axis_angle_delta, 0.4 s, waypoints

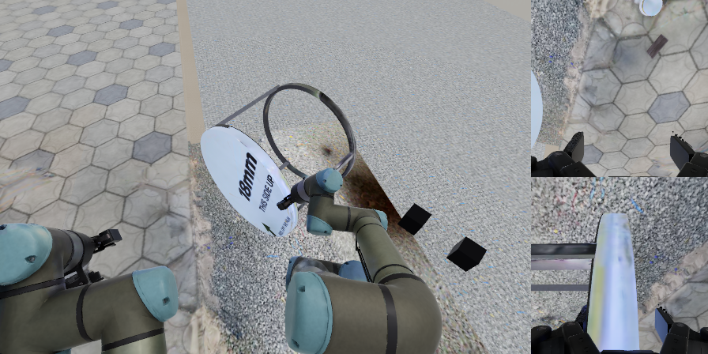R 392 -275 441, 50 12 -86, -21 98 1, 68. L 372 318 727, 48 2 -88, 0 100 2, 88. Camera -69 118 1321, 53 -34 -77, -54 -84 0

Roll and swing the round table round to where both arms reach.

right position: -0.1 0.5 -0.1; rotation: -0.02 -0.03 -1.00 1.2; gripper: 6.7
